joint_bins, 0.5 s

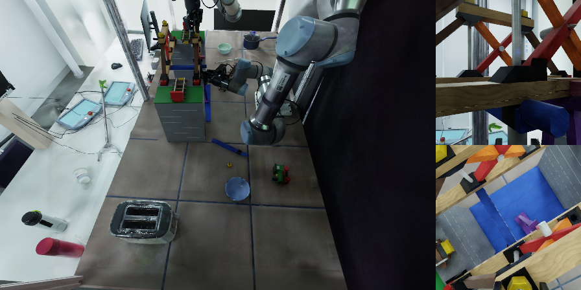R joints 52 3 72 -135 122 77, 548 78 547, 0 0 -100, -47 -88 0, 42. L joints -21 -128 -110 28 42 -200, 541 80 306, 90 -44 2, -44 -90 0, 31. Camera 384 1118 1019, 2 -57 -82, -100 -5 1

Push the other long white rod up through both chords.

131 133 125 124 129 125 121 129 130 131 122 127 129 93
